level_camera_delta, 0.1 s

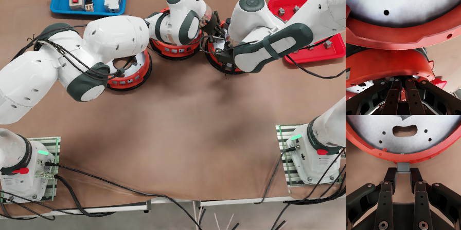R 214 1018 565, -1 100 0, 96 1 -29, 24. L 201 1035 733, 54 83 16, 7 -24 97, 0. Camera 1085, 0 94 34, 100 0 0

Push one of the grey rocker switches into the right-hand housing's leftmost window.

R502502504500500500476 L486525490497501505499
